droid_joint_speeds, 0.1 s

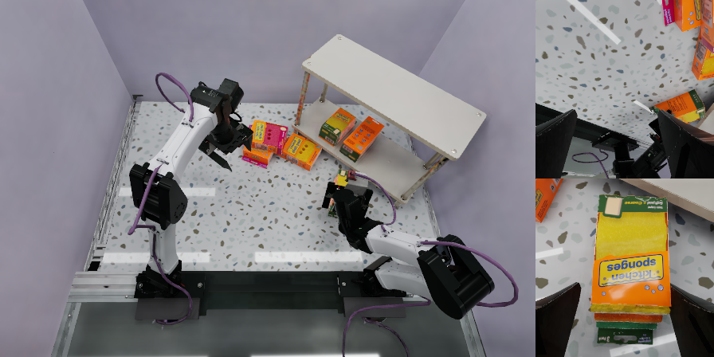R joints 33 69 14 20 39 23, 281 -244 61, 87 -20 -45, -22 -98 1, 85. L joints -24 114 118 -86 3 -73, 341 106 206, 10 -10 -99, 74 -65 14, 86. Camera -139 44 962, 47 -3 -88, -1 -100 3

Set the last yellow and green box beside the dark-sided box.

[0.01, 0.08, -0.03, 0.13, -0.01, -0.04, 0.00, 0.00, 0.00, 0.00, 0.00, 0.00, 0.00, 0.00]
